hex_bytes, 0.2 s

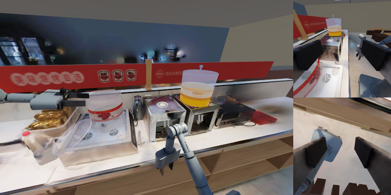R 125 664 374, 1 100 0, 89 -1 46, 62. L -328 232 476, 93 17 32, 32 1 -95, 88. Base. Head 0 25. Camera 768, 0 42 91, 100 -1 0

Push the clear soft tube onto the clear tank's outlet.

80080080080080080051E8008008008008008000118738357F0800800
